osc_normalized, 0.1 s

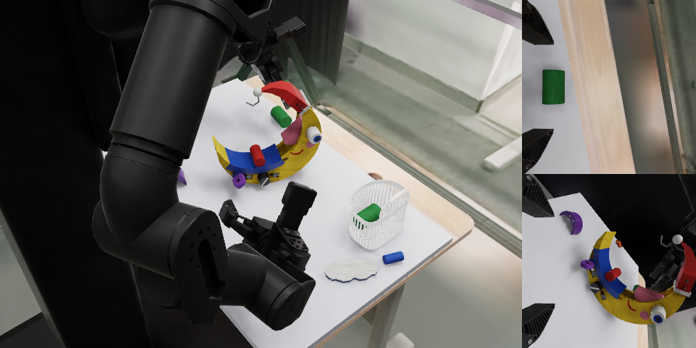R 131 -118 103, 35 86 -37, 73 -50 -46, 106. L 448 178 74, 38 -7 -92, -18 -98 0, 104. Camera -320 -720 898, 45 58 -68, 79 -61 0

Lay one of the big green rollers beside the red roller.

[0.000, 0.000, 0.000, 0.000, 0.000, 0.000, -0.97, 0.011, 0.002, -0.044, -0.003, -0.003, 0.001, -0.37]
